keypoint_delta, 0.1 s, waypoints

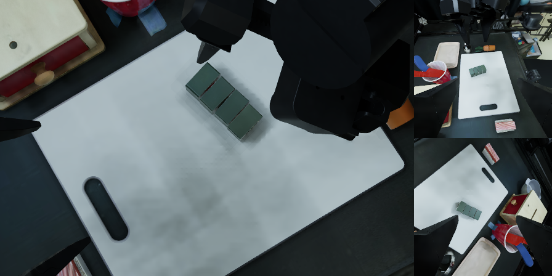R 40 487 97, -46 86 -22, -87 -40 28, 86. L -112 417 0, 69 65 31, 42 -1 -91, 86. Camera 702, 0 100 8, 100 0 0

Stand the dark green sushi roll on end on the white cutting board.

R479558467526513603520522496 L500500500
